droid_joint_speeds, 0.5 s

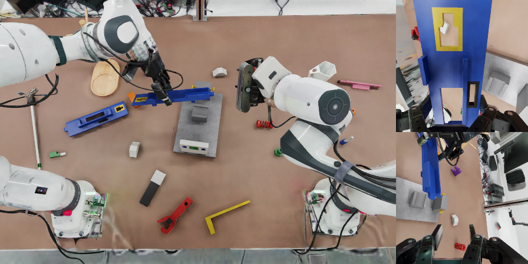R joints 20 -38 35 -153 -2 165 -37, 330 -114 395, 64 36 -68, 74 -3 67, 45. L joints -10 4 -27 -121 -35 110 -115, 329 122 268, -48 -36 -80, 86 -1 -51, 75. Camera -86 22 1039, 34 0 -94, -1 -100 0

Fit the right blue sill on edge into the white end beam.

[-0.60, 0.07, 0.66, 0.17, -0.18, 0.22, 0.17, 0.46, -0.15, 0.38, 0.03, 0.55, 0.09, -0.10, -0.41, 0.59]
